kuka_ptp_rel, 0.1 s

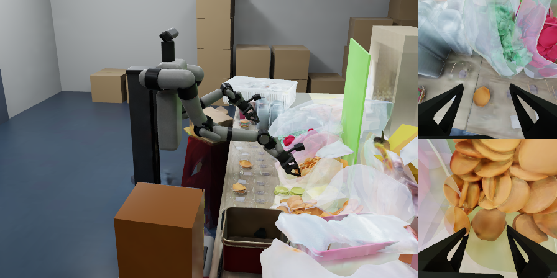R joints 1 -24 -2 -77 -24 40 -1, 646 -35 16, 70 7 -71, 10 -99 0, 74. L joints 24 25 38 -140 27 73 -11, 447 404 141, 69 12 -71, 17 -99 0, 89. Torso joints 634. Base. Camera 404 -1853 833, -9 93 -34, 99 10 0

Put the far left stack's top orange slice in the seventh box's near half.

R: PTP_REL {A1 -0.03, A2 0.00, A3 0.00, A4 0.00, A5 -0.06, A6 -0.20, A7 0.11}
R: GRIP(68.1)
